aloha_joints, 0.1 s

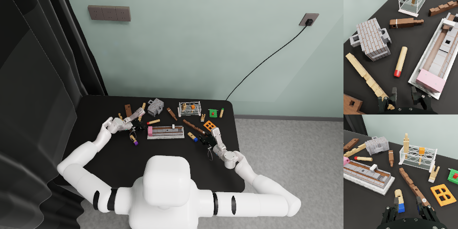R joints 16 83 -49 -118 68 0 -7, 450 -230 142, 78 45 -43, 50 -86 0, 35. L joints -58 54 73 -85 -47 30 -25, 544 186 82, 47 -50 -73, -79 -61 -9, 30. Camera -137 -11 1309, 53 0 -85, 3 -100 3
[-1.009, 0.938, 1.267, -1.482, -0.813, 0.516, -0.429, 0.43, 0.284, 1.442, -0.856, -2.068, 1.189, 0.001, -0.128, 0.50]

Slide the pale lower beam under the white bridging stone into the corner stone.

[-0.897, 0.967, 1.208, -1.552, -0.916, 0.494, -0.210, 0.41, 0.284, 1.442, -0.856, -2.068, 1.189, 0.001, -0.128, 0.51]
